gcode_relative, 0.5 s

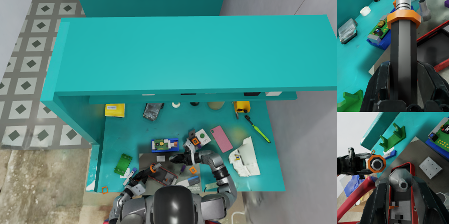R 219 -16 110, 3 92 -38, 65 -31 -69, 24. L 156 125 68, 73 -58 -37, -68 -57 -46, 28. Camera 9 27 1188, 39 -2 -92, -3 -100 1

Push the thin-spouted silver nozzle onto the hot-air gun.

T1 G91 G1 X-12.1 Y30.1 Z5.3 A9.1 B4.0 C0.8 S12.4
T2 G91 G1 X0.0 Y0.0 Z0.0 A0.0 B0.0 C0.0 S11.7
